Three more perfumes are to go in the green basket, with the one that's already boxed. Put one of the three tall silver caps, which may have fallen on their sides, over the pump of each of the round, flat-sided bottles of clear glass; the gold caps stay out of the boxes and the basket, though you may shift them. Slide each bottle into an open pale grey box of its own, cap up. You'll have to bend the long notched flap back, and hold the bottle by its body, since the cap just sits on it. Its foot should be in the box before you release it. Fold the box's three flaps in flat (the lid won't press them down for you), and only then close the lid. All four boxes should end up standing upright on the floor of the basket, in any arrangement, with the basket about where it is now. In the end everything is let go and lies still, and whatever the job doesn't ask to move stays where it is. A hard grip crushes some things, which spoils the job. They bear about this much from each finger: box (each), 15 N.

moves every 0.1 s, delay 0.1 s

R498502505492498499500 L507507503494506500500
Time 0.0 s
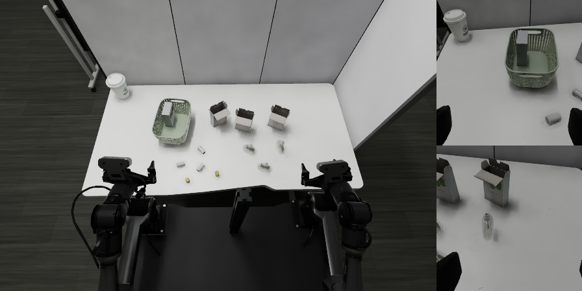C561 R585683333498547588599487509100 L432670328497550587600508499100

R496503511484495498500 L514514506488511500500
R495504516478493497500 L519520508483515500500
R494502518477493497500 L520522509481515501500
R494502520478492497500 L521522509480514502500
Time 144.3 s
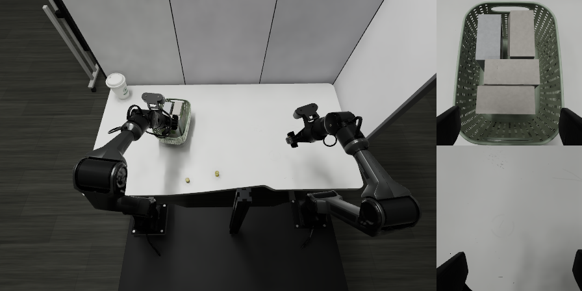C561 R573686361485590540593500536088 L444694384506584555599500489084

hold
hold
hold
hold
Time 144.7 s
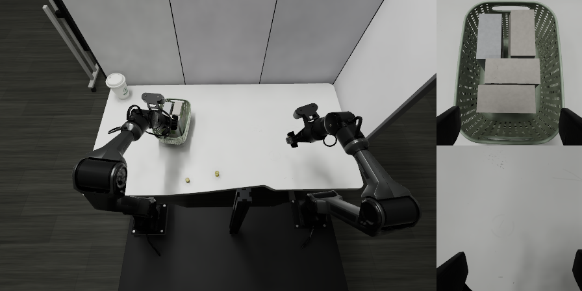C561 R573686361485590540593500536088 L444694384506584554599500489084

hold
hold
hold
hold
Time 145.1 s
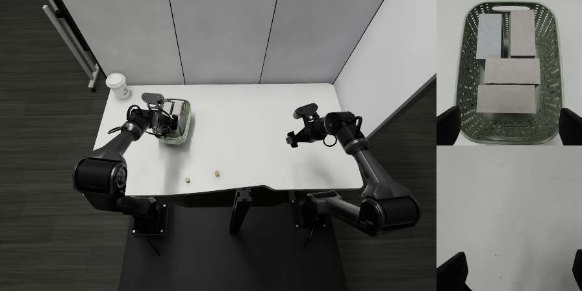C561 R573686361485590540593500536088 L444694384506584554599500489084

hold
hold
hold
hold
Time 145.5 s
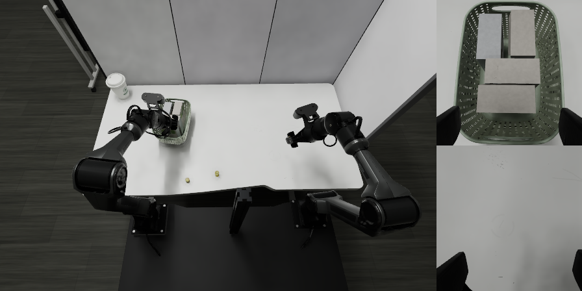C561 R573686361485590540593500536088 L444694384506584554599500489084

hold
hold
hold
hold
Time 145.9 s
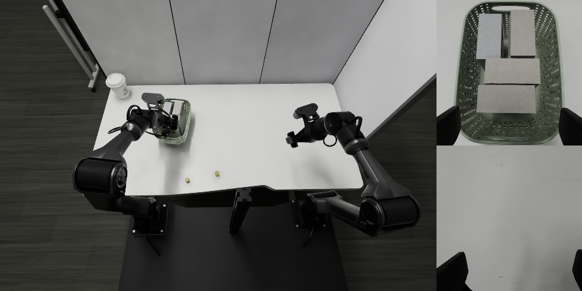C561 R573686361485590540593500536088 L444694384506584554599500489084

done
